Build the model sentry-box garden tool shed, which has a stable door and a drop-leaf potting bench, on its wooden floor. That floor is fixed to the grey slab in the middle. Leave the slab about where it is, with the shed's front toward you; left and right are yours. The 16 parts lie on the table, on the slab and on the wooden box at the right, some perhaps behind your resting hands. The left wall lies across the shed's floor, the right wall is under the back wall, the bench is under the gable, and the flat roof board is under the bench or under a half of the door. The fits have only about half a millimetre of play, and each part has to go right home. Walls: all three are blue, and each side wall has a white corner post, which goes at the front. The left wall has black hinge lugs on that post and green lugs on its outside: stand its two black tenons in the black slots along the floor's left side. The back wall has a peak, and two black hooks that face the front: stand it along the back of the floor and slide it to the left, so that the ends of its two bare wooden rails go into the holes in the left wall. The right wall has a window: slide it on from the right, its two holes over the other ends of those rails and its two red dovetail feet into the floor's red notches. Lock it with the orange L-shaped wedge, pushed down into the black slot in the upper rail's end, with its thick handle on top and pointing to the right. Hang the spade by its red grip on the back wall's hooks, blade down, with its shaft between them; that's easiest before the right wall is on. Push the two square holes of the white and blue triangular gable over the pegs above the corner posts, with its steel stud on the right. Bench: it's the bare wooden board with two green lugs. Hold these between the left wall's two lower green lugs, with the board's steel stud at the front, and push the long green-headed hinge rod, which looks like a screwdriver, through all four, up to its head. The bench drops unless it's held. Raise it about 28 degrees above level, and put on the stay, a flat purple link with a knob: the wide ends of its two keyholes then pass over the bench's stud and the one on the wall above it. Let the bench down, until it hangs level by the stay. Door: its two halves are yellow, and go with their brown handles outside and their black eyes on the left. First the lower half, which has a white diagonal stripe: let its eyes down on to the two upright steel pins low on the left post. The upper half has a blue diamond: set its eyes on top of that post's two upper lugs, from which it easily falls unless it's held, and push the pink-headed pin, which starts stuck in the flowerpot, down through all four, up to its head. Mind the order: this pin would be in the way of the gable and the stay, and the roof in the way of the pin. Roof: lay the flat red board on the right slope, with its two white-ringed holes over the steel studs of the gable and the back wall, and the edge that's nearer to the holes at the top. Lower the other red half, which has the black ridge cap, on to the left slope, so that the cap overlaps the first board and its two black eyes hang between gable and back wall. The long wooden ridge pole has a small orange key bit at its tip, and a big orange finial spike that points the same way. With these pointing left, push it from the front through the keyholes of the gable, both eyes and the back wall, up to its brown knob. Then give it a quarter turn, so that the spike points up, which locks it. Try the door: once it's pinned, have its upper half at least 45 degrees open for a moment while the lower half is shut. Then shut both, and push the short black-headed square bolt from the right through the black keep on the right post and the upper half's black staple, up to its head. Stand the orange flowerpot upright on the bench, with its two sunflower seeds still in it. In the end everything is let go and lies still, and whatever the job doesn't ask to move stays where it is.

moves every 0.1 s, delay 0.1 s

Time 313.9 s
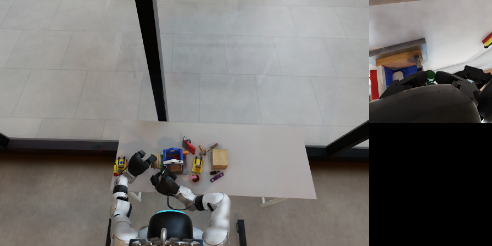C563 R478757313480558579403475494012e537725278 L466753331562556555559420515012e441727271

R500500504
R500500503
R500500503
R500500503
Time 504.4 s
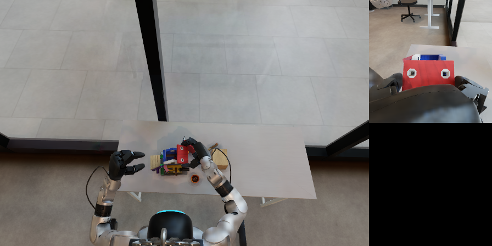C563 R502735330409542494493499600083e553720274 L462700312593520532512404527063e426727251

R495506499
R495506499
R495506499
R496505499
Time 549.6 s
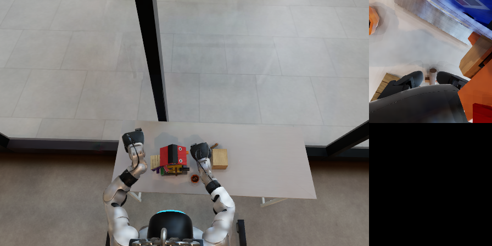C563 R523769341517597515445497584022e542726276 L453727335505600499494502600092e438712282

R500498505
R498496505
R498495505
R498494505
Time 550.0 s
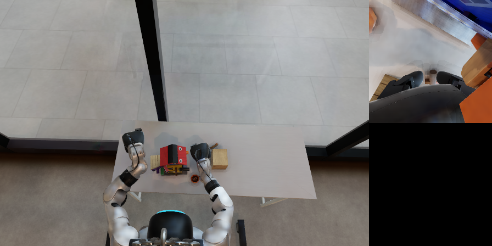C563 R524770341518597515446497584022e541726276 L453727335505600499494502600092e438712282

R498494505
R498494505
R499496504
R499498502
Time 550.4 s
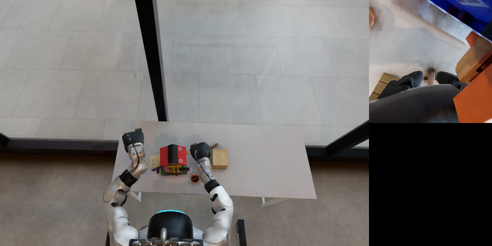C563 R523769342519597517445496583022e541726277 L453727335505600499494502600092e438712282

hold
hold
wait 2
R501502501
R502505502499501500500
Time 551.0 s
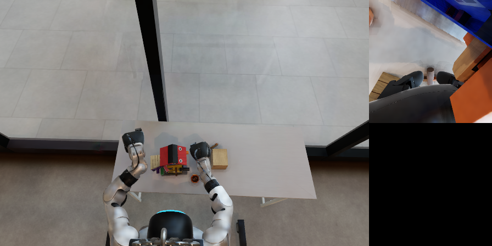C563 R523769342519597517445496583023e540725277 L453727335505600499494502600092e438712282

R502507502
R503508501
R503509501
R503508501498501501500
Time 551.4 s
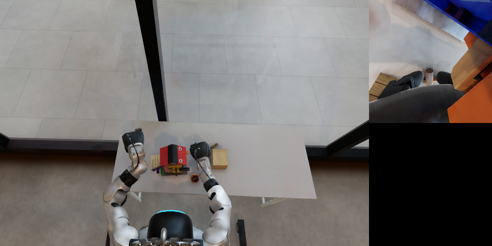C563 R524771343520597517445497583023e538725278 L453727335505600499494502600092e438712282

R503508501
R504508500
R502508500
R502507500
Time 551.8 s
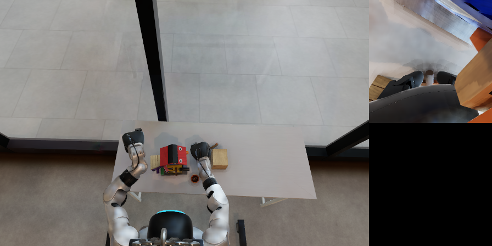C563 R524773344520597516445498584023e536725279 L453727335505600499494502600092e438712282

R501506500
R502505499
R502504498
R500500500500500500500
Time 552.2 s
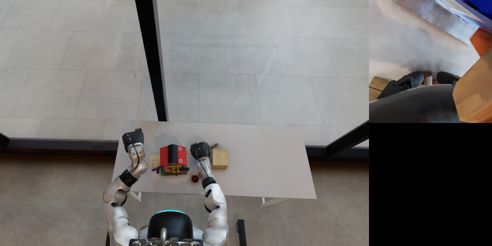C563 R524774344519597517445497583023e534725280 L453727335505600499494502600092e438712282

hold
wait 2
R500501500500500500475
R500501500500500500475
R500502500500500500484
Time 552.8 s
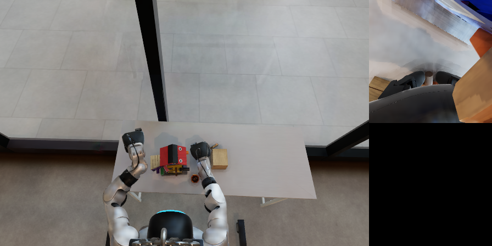C563 R524774344520597517445497583016e534725280 L453727335505600499494502600092e438712282

R500502499500500500491
R500502499499500500491
R500503499499500500491
R500503499
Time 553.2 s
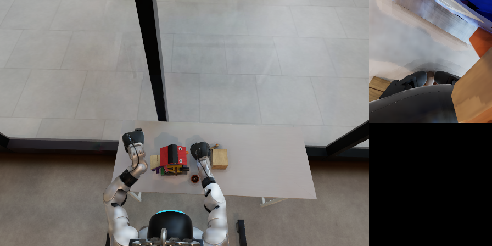C563 R524774345520597517445496584013e533724280 L453727335505600499494502600093e438712282

R500503499
R500503498
R500503498
R500502498
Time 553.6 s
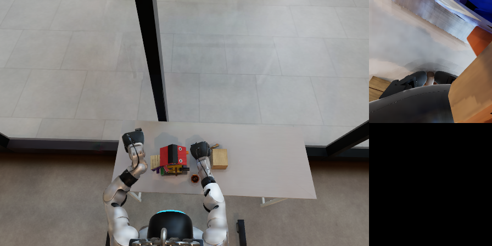C563 R524774345520596517445496584013e533724280 L453727335505600499494502600093e438712282

R500502498
R500502498
R500502498
R500502498
R501502498
R501502499
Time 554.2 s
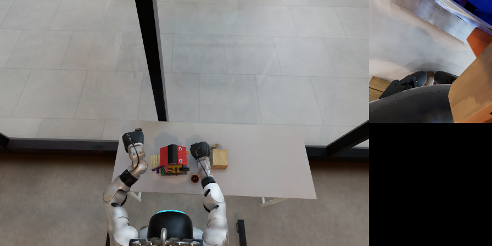C563 R524774345520596517445496583013e533724280 L453727335505600499494502600093e438712282

R501502499
R501497499
R500492499
R499483500
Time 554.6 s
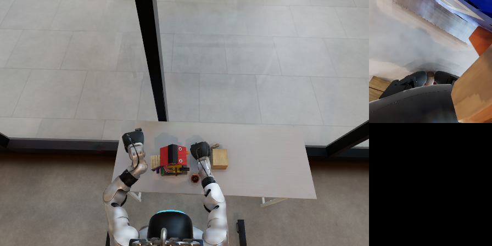C563 R524774344519597516445497583013e534724280 L453727335505600499494502600093e438712282

R499475502
R498477505504500500491
R497483507505499500491
R499490507504500500491
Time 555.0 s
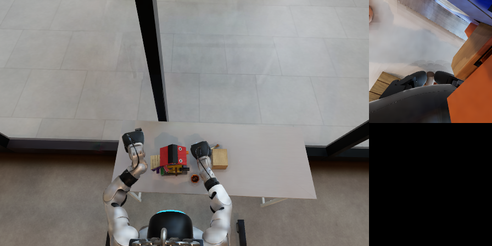C563 R524770343519597513445499584013e539725278 L453727335505600499494502600093e438712282

R500491506503500500491
R501491506503500500491
R500491507504500500491
R501492506504500500491
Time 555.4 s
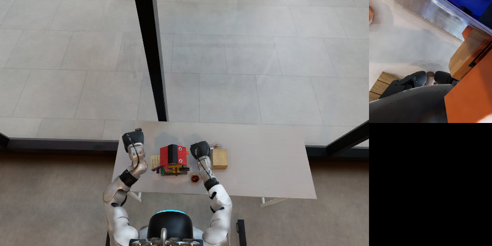C563 R524770343519597514445499584013e539725278 L453727335505600499494502600093e438712282

R501494505
R500496503
R500498502
hold
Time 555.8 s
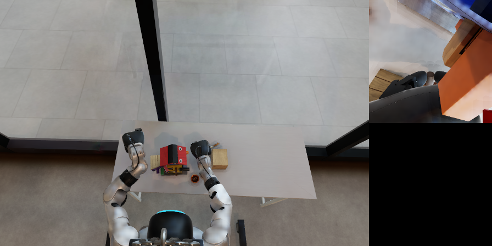C563 R524768344519597516445497583013e539724278 L453727335505600499494502600093e438712282

hold
hold
hold
R499497495501498502491 L500500500500500500460
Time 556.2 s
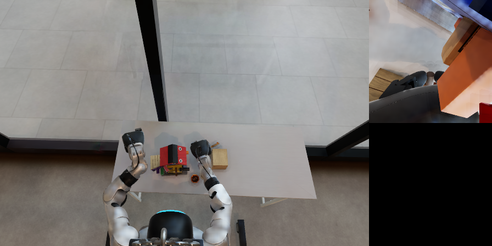C563 R524768344519597517445497583013e540724278 L453727335505600499494502600093e438712282

R497494491503495504491 L500500500500500500460
R494489487506492507491 L500500500500500500460
R492486486507490509491 L500500500500500500460
R492483488509490509491 L500500500500500500468
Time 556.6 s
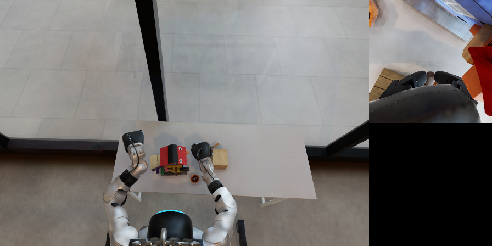C563 R524766341514597522441491580013e545725275 L453727335505600499494502600054e438712282

R492482489508490509491 L500500500500500500480
R493483489508491508491 L500500500500500500491
R495483490507492507491
R496483490507492507491
